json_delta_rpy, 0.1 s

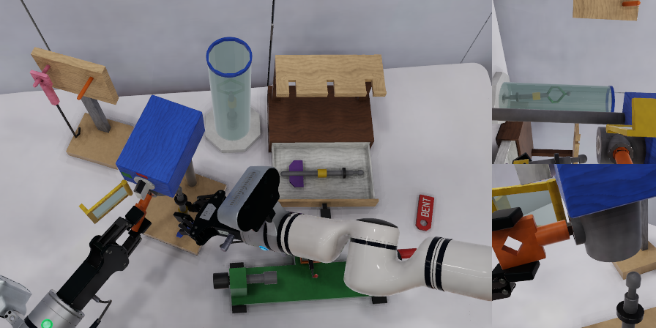R 405 104 103, 39 74 -54, 82 -55 -16, 16. L 362 165 203, 74 -67 3, 5 9 99, 32. Camera 133 33 914, 39 -4 -92, -9 -100 0

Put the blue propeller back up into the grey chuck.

{"right": {"position": {"x": 3.5, "y": 2.9, "z": 0.4}, "rotation": {"roll": -0.4, "pitch": -1.7, "yaw": 1.1}, "grip": 0.01}, "left": {"grip": 0.40}}
